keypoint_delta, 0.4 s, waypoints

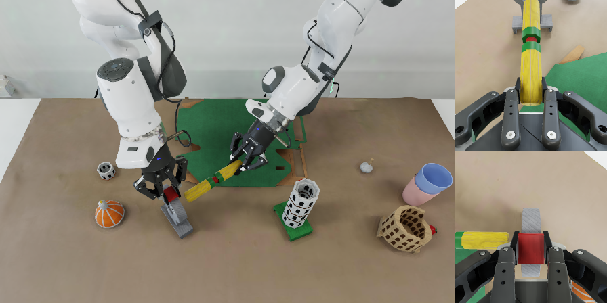R -127 689 353, 21 94 -27, -79 0 -61, 31. L 37 770 488, -56 71 -43, -60 1 80, 31. Camera 878, 2 81 58, 100 -2 0

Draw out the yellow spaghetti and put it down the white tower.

R493515509478500481527501518 L498500498518499476481500526
